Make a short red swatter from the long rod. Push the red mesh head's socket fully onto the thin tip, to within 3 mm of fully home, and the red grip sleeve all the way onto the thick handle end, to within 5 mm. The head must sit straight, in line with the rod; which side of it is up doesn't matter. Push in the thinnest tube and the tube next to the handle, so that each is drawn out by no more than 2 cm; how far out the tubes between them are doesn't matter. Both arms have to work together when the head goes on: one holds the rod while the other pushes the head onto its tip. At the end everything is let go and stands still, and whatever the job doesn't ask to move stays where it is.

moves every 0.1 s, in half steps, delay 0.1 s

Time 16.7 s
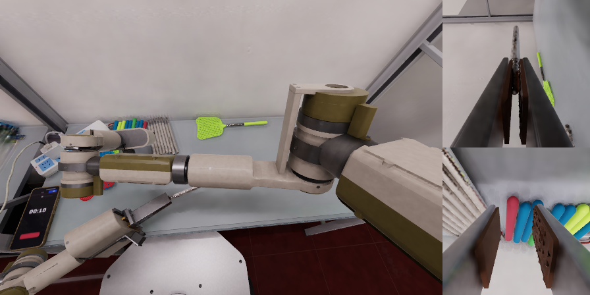C558 R438629335489582556402499482022 L473608281582500558499600500004

R499528508500500500495
R502520504
R508512505
R512506505
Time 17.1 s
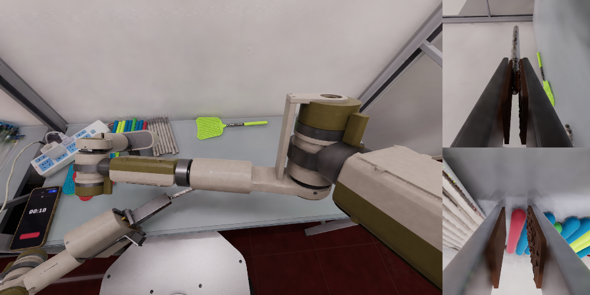C558 R438634337488582556402499481016 L473608281582500558499600500004

R513500507
R513500509
R507500515
R500500520
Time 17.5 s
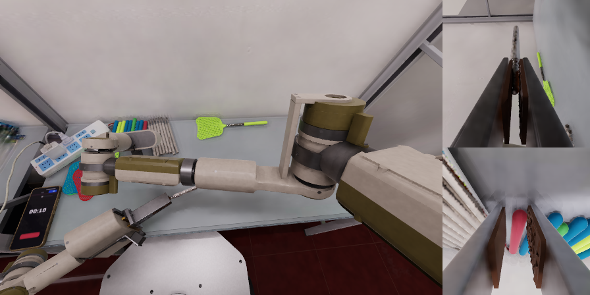C558 R439634338488582556402499480016 L473608281582500558499600500004

R500500522
R498500520
R499500512500500500485
R500500504500500500485
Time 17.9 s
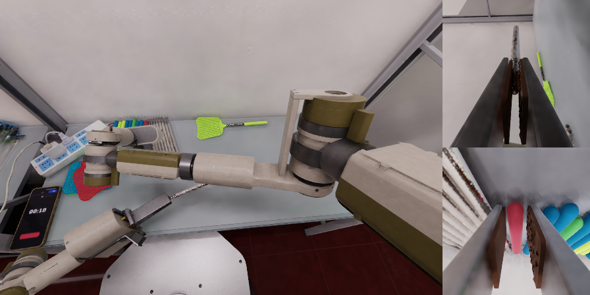C558 R440635342488582556402499481013 L473608281582500558499600500004

R500500500500500500489
R500500500500500500489
R500500500500500500489
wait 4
R503478494
R505454488
R535444485500490500490
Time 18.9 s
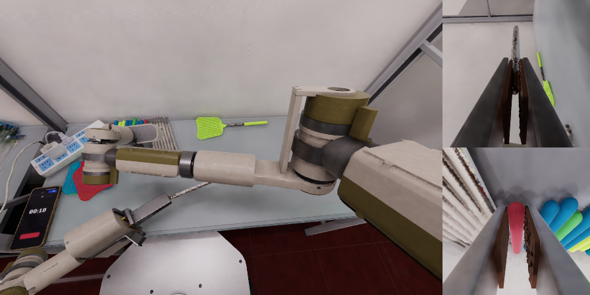C558 R440632342488582555402499480011 L473608281582500558499600500004

R570446486500482500490
R607450490500476500490
R622450487500470500490
R630454488500468500490
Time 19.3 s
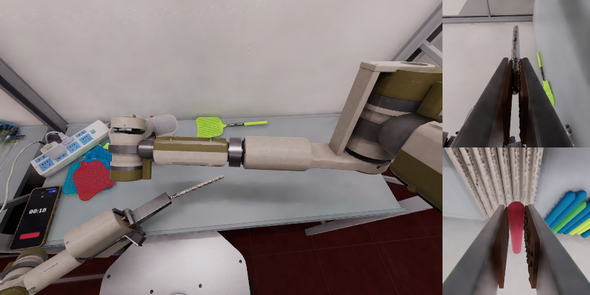C558 R455621337480583552406499465011 L473608281582500558499600500004

R628458483502468500490
R624466479502458500490
R623474475500444498490
R623482471500438498490
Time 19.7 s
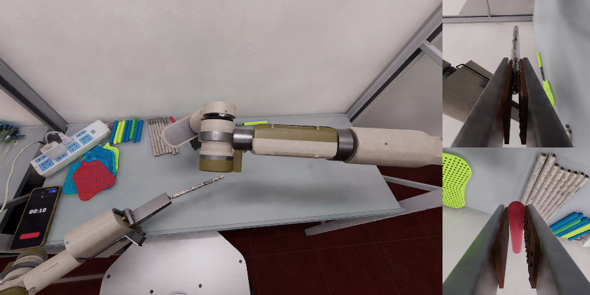C558 R479613332463582543423499437011 L473608281582500558499600500004

R619488469500434500490
R613492468498436500490
R574492485500466502490
R566492484500466502490
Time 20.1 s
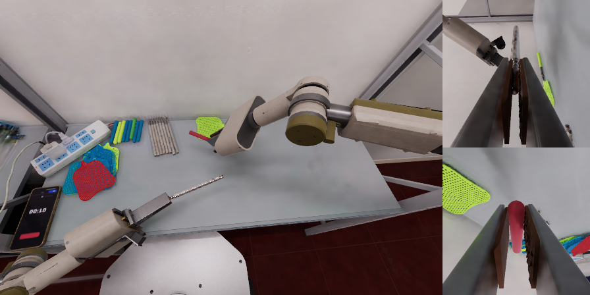C558 R501610325448583522460499409011 L474608281582500558499600500004

R548498482500468500490
R568492482500462500490
R594494464500436500490
R604492465500432502490
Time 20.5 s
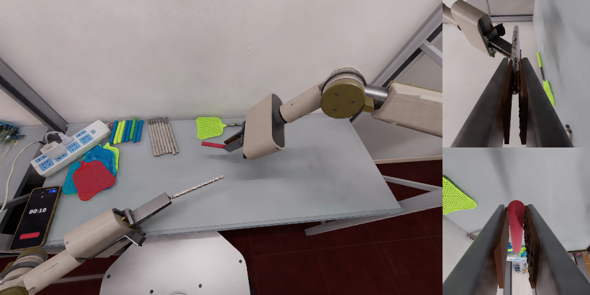C558 R513610318443582504492499400011 L474608281582500557499600500004

R596490462500432502490
R554496453498446500490
R515502447500458500490
R497506462500478500490
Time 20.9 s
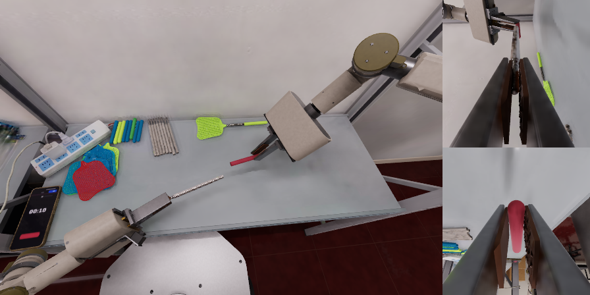C558 R530609309447582479537499407011 L474608281582500557499600500005

R493506483
R495504493
hold
hold
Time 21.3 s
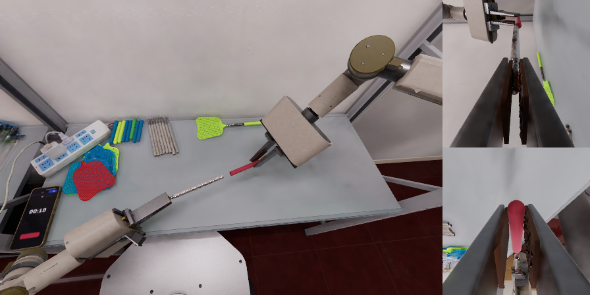C558 R529609305448582475542499409011 L474608281582500557499600500005

hold
R490494497
R479490492
R481492492
R486496495
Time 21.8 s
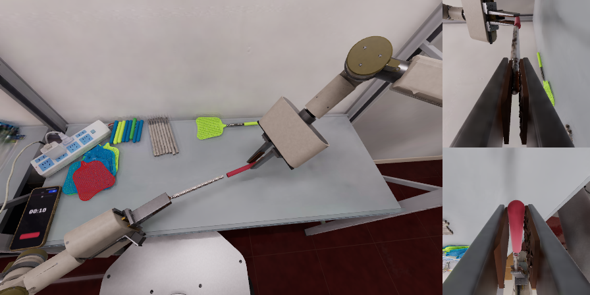C558 R526609303448582475542498409011 L474608281582500557499600500005

R492498497
hold
hold
hold
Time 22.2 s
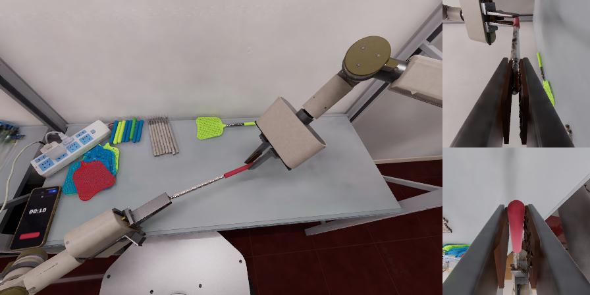C558 R525608303448582475542498409011 L474608281582500557499600500005

hold
R498498500
R494498499
R492500497
R492500495
R490500495
R488500495
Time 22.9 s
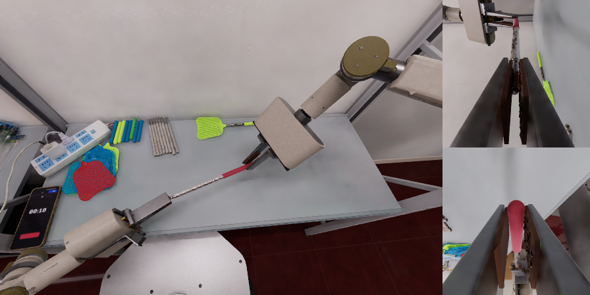C558 R523608302448582475542499409011 L474608281582500558499600500005

R486500495
R492500497
hold
hold
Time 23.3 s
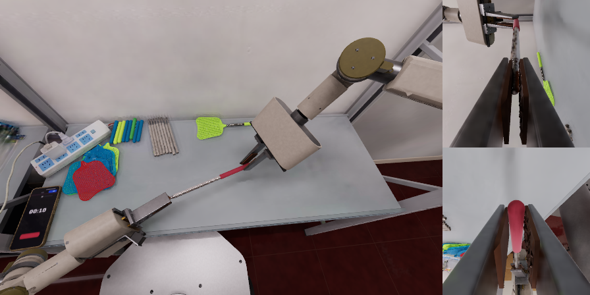C558 R522608302449582475542499409011 L473608281582500558499600500005

hold
R490500495
R479500490
R475500488
R475500488
R479500488
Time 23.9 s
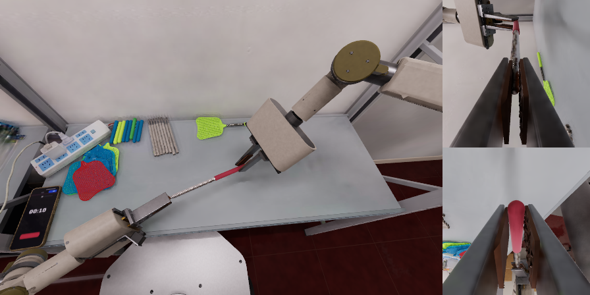C558 R518608301449582476542499409011 L473608281582500558499600500004

R481500490
R483500492
R483498490
R483498488
